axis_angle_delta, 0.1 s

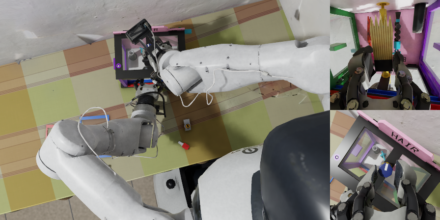R 493 156 230, 59 27 -76, 42 -91 0, 32. L 446 172 114, 87 -32 -38, 36 93 4, 34. Camera 209 171 1185, 8 -1 -100, -25 -97 -1

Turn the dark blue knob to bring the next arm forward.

right position: 0.0 0.0 -0.1; rotation: -0.67 0.59 0.44 0.1; gripper: 7.3
left position: 0.0 0.2 -0.4; rotation: 0.46 0.84 0.30 1.0; gripper: 0.0
